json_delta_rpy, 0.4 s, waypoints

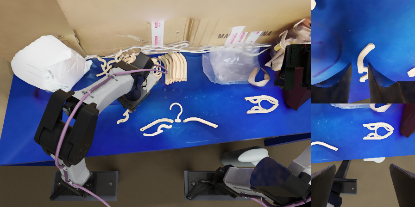R 270 -372 298, 46 3 -89, 3 -100 -2, 87. L 275 88 14, -1 1 -100, -65 -76 0, 25. Camera 56 -13 811, 28 0 -96, 0 -100 0

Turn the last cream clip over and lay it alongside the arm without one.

{"right": {"position": {"x": -0.3, "y": -0.1, "z": -0.4}, "rotation": {"roll": -0.1, "pitch": 0.2, "yaw": 0.2}}, "left": {"position": {"x": 0.6, "y": -0.1, "z": -2.1}, "rotation": {"roll": -0.1, "pitch": -0.1, "yaw": 0.1}, "grip": 0.21}}
